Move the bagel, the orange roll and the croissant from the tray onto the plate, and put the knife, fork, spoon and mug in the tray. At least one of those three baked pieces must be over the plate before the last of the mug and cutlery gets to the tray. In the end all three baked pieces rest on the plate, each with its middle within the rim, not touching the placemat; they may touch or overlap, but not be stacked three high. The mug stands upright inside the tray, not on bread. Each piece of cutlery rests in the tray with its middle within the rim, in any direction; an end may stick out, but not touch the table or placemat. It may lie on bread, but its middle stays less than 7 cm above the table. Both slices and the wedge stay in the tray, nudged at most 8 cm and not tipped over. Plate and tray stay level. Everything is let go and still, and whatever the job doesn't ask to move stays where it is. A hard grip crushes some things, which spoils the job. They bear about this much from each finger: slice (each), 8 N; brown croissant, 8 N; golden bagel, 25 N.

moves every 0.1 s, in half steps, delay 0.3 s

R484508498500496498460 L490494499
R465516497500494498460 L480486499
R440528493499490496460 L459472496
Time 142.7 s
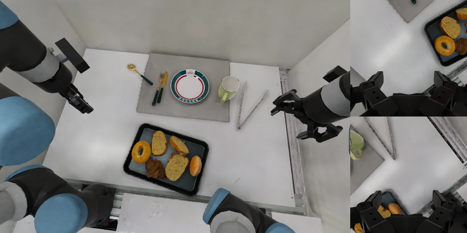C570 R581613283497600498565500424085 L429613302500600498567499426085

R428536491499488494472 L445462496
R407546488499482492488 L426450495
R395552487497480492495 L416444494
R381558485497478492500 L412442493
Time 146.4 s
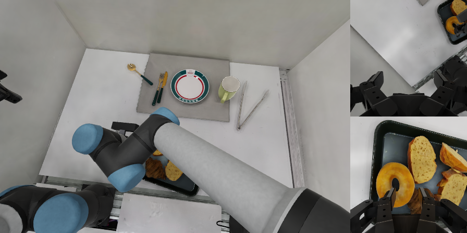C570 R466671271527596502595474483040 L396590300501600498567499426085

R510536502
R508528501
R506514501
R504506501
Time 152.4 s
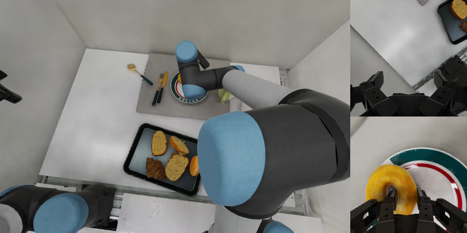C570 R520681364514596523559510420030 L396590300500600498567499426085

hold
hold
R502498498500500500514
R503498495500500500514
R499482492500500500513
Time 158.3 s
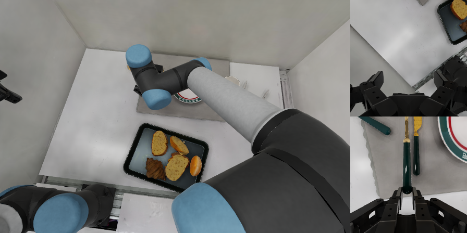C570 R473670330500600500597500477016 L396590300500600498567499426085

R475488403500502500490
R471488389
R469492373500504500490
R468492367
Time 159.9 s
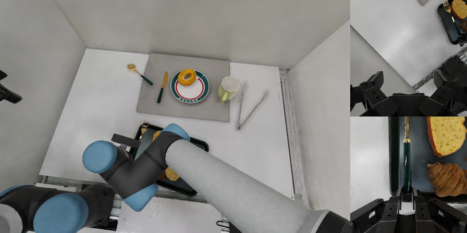C570 R454673257499600500596501472016 L396590300500600498567499426085

R501538496
R501530496
R502518498
R504512497
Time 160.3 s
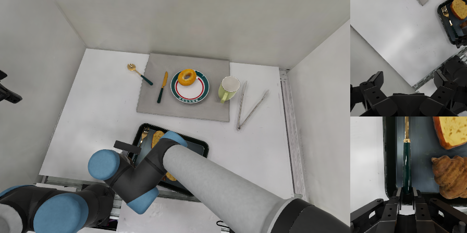C570 R454682255499600500596501472016 L396590300500600498567499426085

R502506498
R502506498
R502506498
R502506498
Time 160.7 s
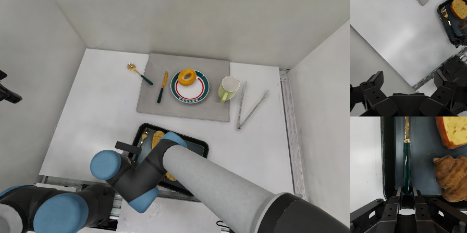C570 R454684255499600500596501472016 L396590300500600498567499426085

R502504498
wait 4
R500500500500502500514
R500500500500502500507
R500482500500500500507
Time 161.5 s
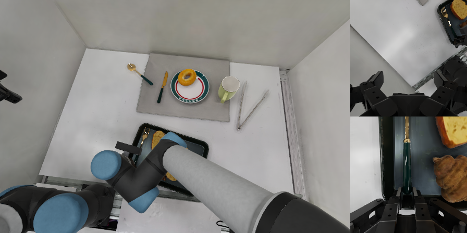C570 R454684255500600500596500472016 L396590300500600498567499426085

R502464500
R518442501500480500500
R535432505500464500500
R562440509500440500500
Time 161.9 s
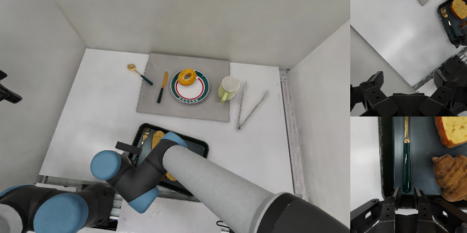C570 R454682254500600500596500472023 L396590300500600498567499426085

R578456509500430500500
R582478508500428500500
R574488507502438500500
R560496507502456500500
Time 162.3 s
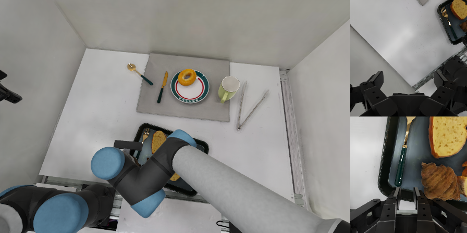C570 R464672255500600500600500504023 L396590300500600498567499426085

R550496507500470502500
R527496506500488502500
R513496504
hold
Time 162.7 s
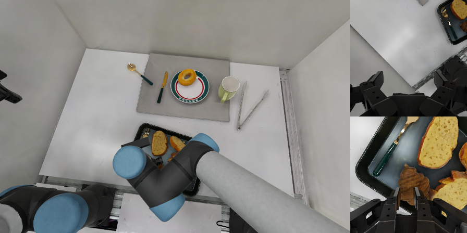C570 R475671256500600500593500536023 L396590300500600498567499426085

hold
hold
hold
hold
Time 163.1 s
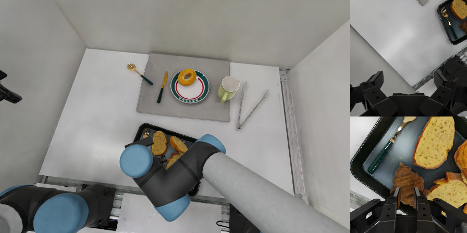C570 R477671257500600500593500537023 L396590300500600498567499426085

R500502500500500500540
R500504500500500500540
R500510500500500500540
R502518498500500500540
R502534498500502498535
R502546498500504498522
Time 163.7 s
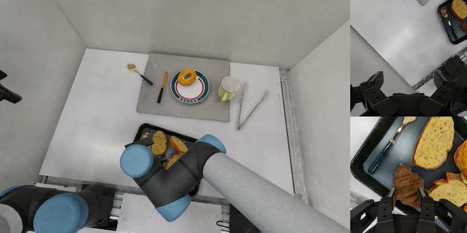C570 R477671257500600500593500537050 L396590300500600498567499426085

R502556498500504498509
R502556498
R500550498
R500544498
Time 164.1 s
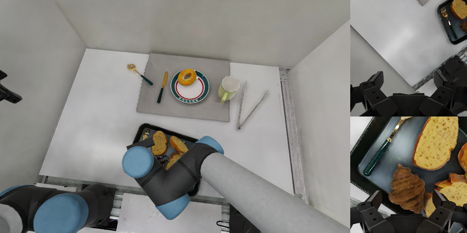C570 R477678256500600501594500535085 L396590300500600498567499426085

R500532498
R502526498
R500514498
R500508498
